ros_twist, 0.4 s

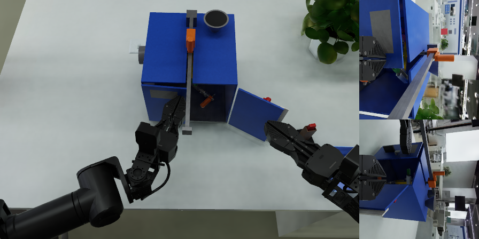R 484 -206 204, 74 65 -19, 66 -75 -1, 5. L 574 19 173, 94 -31 -18, -31 -95 0, 4. Camera 159 4 871, 46 2 -89, 1 -100 -1

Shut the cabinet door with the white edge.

right_twist: {linear: {x: 0.006, y: -0.096, z: -0.062}, angular: {x: 0.01, y: -0.04, z: 0.11}}
right_gripper: {position: 0.004}
left_twist: {linear: {x: 0.015, y: -0.002, z: -0.001}, angular: {x: 0.01, y: 0.00, z: 0.03}}
left_gripper: {position: 0.003}
